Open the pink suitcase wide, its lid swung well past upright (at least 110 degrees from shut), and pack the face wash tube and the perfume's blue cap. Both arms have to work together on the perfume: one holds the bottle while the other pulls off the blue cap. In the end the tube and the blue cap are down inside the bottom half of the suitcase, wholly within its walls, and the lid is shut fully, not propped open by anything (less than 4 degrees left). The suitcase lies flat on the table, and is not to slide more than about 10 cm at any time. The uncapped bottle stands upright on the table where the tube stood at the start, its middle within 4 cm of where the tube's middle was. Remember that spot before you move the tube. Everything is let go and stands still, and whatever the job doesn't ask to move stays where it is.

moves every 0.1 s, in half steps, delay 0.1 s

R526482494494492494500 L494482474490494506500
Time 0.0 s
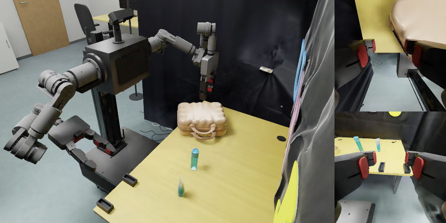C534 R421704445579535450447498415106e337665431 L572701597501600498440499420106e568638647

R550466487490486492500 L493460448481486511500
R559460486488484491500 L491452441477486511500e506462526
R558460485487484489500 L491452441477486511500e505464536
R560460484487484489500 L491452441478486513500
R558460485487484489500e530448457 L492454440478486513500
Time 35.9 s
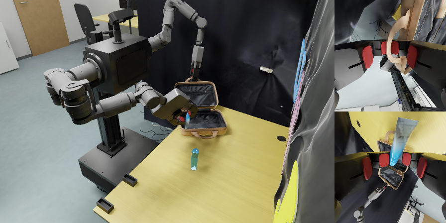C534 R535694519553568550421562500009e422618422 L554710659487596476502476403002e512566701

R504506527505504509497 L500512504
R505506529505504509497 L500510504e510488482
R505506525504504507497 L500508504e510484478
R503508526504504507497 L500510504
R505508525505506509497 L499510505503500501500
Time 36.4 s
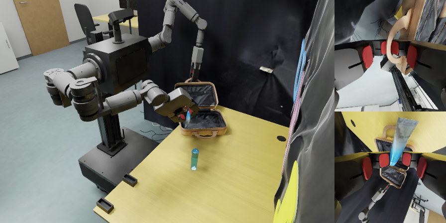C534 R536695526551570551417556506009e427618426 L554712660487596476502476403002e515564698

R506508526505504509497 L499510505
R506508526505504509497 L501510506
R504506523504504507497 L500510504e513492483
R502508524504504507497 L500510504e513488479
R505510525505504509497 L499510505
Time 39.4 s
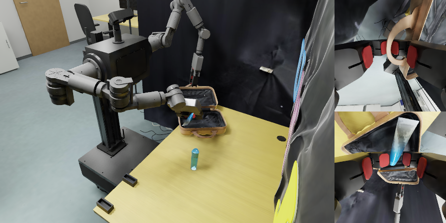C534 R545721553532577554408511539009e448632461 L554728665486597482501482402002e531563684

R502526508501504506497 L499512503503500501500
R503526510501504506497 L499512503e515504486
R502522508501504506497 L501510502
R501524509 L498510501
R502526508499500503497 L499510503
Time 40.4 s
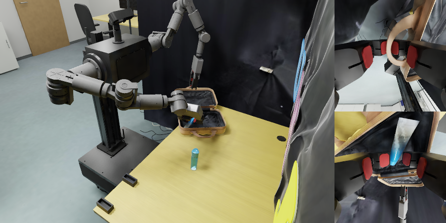C534 R546733557529579553410504543010e450638473 L554733666486598484501484401002e535566682

R499504505
R498506501
R500502500
hold
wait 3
R498496501497498499540 L501500502500500500538
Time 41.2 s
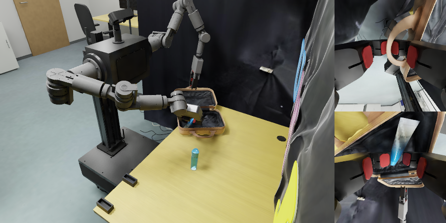C534 R546733557530579554410505543010e450639473 L554733666485598484501484401002e535566682

R500490500496496500540 L499498503498500501538
R500492500497498499540 L500496500498500501507
R500496500500500500523 L500496500
R499494498500500500516 L500494500
R500490500 L500492500
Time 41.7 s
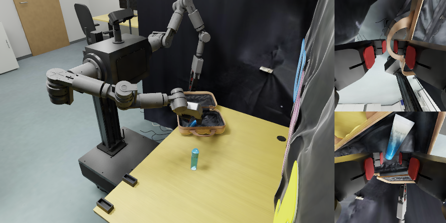C534 R546731558529580553409506541067e450638473 L554733666485598484501484401033e534565683

R500446500505500497506 L505458509500502500514
R499402498510500494500 L513424514500502500506
R494392485510500494533 L509408504500500500504
R489392474513500495538e484490433 L502402492500500500511
R485392467513500495511e479494429 L500408477500500500540
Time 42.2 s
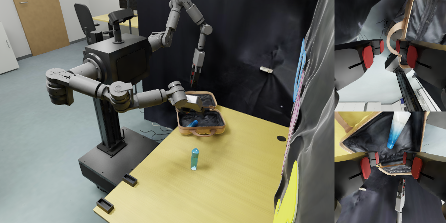C534 R545708556532574560409507541106e448635461 L555714667485598484500484401053e525559682

R487396461512500493500 L502420468502500499540
R490442476507500496500 L501458481500500500526e471490505
R498486489 L498490497500500500512e488504519
hold
hold
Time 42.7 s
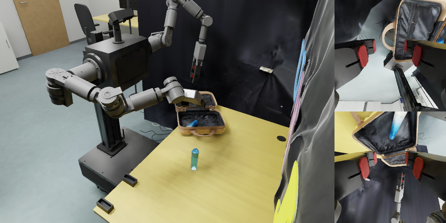C534 R543695550535569563410507542106e444634451 L556704663485598484501484401106e518555681

hold
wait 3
R500498496500502500500e497502495
R500494477505506501500e488514479
R503488450514512504500e473530458
R504486416518518503500e457544439
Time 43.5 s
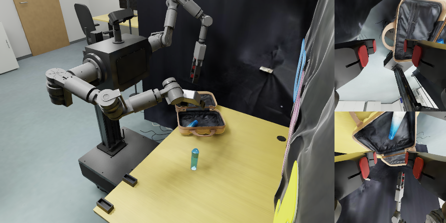C534 R543694546537567565411504546106e440637446 L556704663485598484501484401106e518555681

R502486388520522502500e440554429
R496488363518526503500e423558424
R488500333515530503500e405560421
R475512318510532501500e390554423
R459522306505534501500e380546429
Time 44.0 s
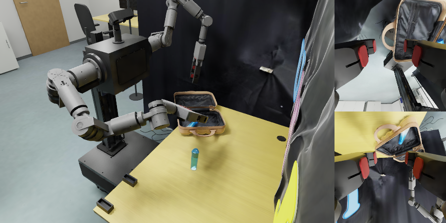C534 R540692508552557563425494566106e420650428 L556704663485598484501484401106e518555681

R442532302498534504500e373534437
R429536315491530505500e377520449
R421538333490526506500e383508459
R419538357488522507500e394500469
R426534386485516506500e411492478
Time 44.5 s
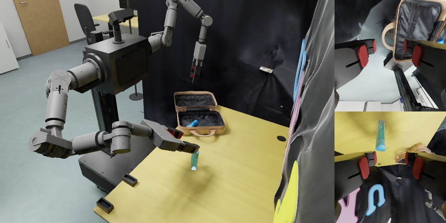C534 R522700462564563544445497584106e391656415 L556704663485598484501484401106e518555681

R444524419489512504500e435490485
R466514453493508504500e461494493
R485506483e486498496
R498502497
hold
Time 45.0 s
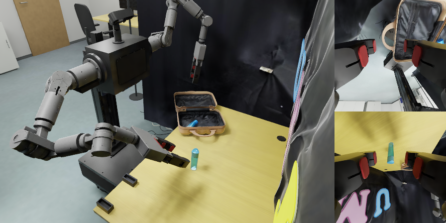C534 R514704451564568536450501587106e380656412 L556704663485598484501484401106e518555681

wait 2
R505502504501498497500e499506503
R518508515503496494500e504520511
R536518525507494489500e512540521
R547530533510492485500e516556532
R553544536513494483500e516566544
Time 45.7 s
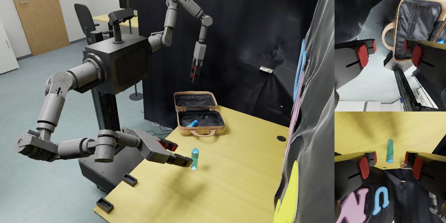C534 R520708455567561542446501584106e382663417 L556704663485598484501484401106e518555681

R555554535512496481500e514572552
R552564530510500482500e509572559
R543578526510504485500e505570564
R534580519509508488500e502564566
R521578516507508492500e498552559
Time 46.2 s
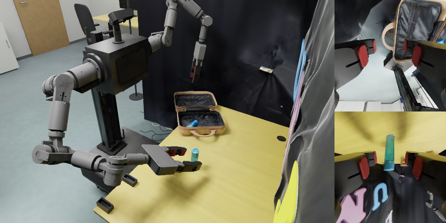C534 R532726463575546547447501585106e384680430 L556704663485598484501484401106e518555681

R511566510504506495500e498536545
R505540509e500520528
R502514503e500508512
hold
hold
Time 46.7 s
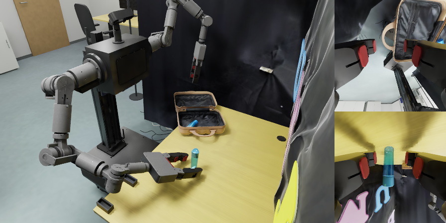C534 R534735464578543545450500586106e384686438 L556704663485598484501484401106e518555681

hold
hold
R503500501502500499484
R503500501502502499484
R504502500
R503502498500500500460
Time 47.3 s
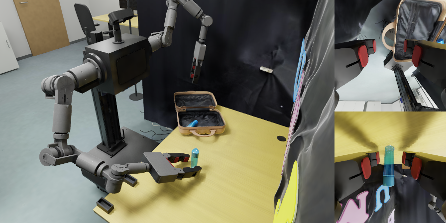C534 R535735465578543545450500586094e384687439 L556704663485598484501484401106e518555681

R500500500500500500460
R501498502502500499460
R502502499502500499460
R500502500500500500474
hold
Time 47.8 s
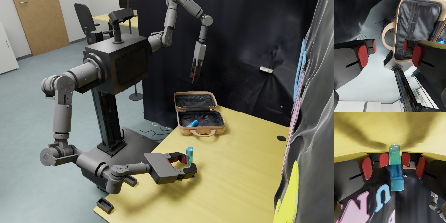C534 R535736465578543545450500586003e384687439 L556704663485598484501484401106e518555681

hold
hold
R500498500491500501497
R500496500480500502497
R499496498479500503497
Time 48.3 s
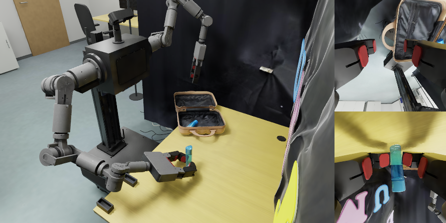C534 R535735465578546543449505586003e384686438 L556704663485598484501484401106e518555681

R501498497479500503497
R499500498488500503497
hold
hold
hold
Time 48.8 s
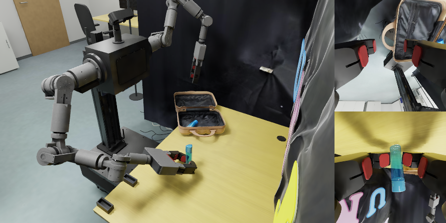C534 R535735465577551538449513585003e382684435 L556704663485598484501484401106e518555682

hold
L500500496e501502506
L497504483494502501500e504510519
L493510469489506504500e512522532
L488512451485508506500e518536547
L489512437482510506500e520546558
L488512424479514508500e527560563
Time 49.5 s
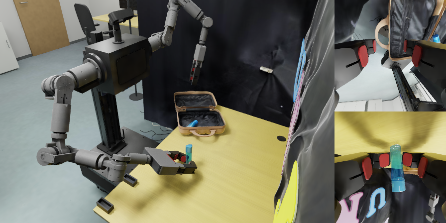C534 R535735465577551538449513585003e382684435 L553707653480595475496474404106e522563690

L488512412476516507500e535574563
L488508400475520505500e540584560
L489502393475522505500e545592550
L490496388476524502500e553600539
L492490384477526500500e555602523
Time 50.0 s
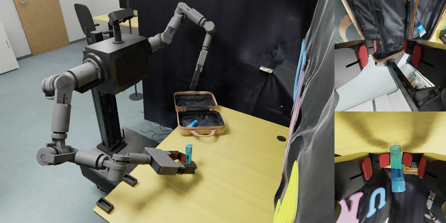C534 R535735465577551538449513585003e382684435 L550708626469586459481453414106e532584703

L497484379476528498500e561602506
L497478379477528497500e566598489
L493470381480526493500e564590474
L494462383481526491500e560576460
L492464391483524491500e559570450
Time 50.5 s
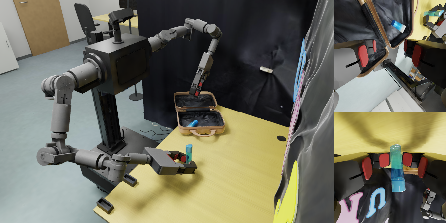C534 R535735465577551538449513585003e382684435 L549701594462578451460438433106e548608701

L491464401486522492500e555556443
L491462410488520491500e546544443
L491462422489516490500e538534446
L489468437490512492500e528524453
L493476456494510494500e520514463
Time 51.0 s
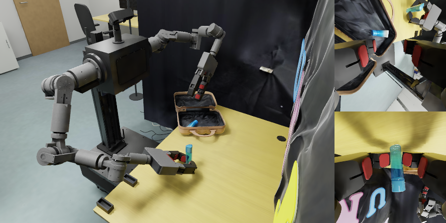C534 R535735465577551538449513585003e382684435 L547692572460576449445436447106e559620688

L497486474498506497500e514508476
L498494489e506502490
hold
hold
hold
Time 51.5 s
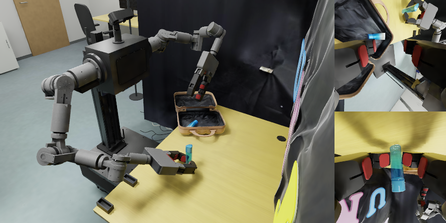C534 R535735465577551538449513585003e382684435 L546690569460576449442436449106e562622683

hold
L503502494e502502496
L508510479498504497500e509510481
L516518456495508491500e517518462
L520524431493512488500e524524442
L521528409493516483500e528528421
L518532392492520479500e528530400
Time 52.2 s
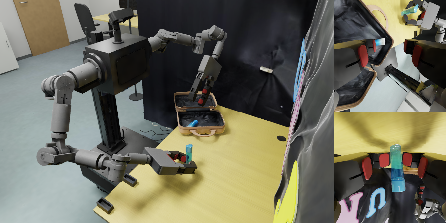C534 R535735465577551538449513585003e382684435 L550695555462578450433440457106e566626670

L514532378490522476500e521526390
L506528364490526471500e514522378
L497522356491528468500e506514367
L489516351489528465500e493508365
L474506348488530463500e481502365
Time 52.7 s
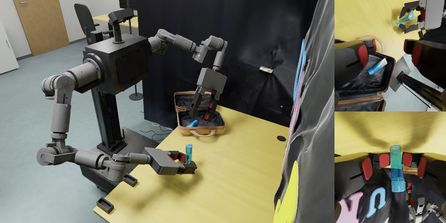C534 R535735465577551538449513585003e382684435 L551702519472582450411458480106e568631639

L467496352488530463500e471494367
L463488362489530462500e462488376
L456478373489528465500e456482389
L454474390488524468500e455484408
L462474411491520473500e460484428
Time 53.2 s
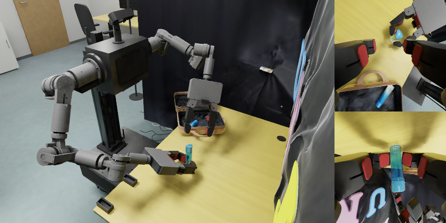C534 R535735465577551538449513585003e382684435 L541699484486583447401489508106e560629610

L471478434493514481500e466486446
L478484462496508489500e480492470
L492494486499504494500e493496488
L498498497
hold
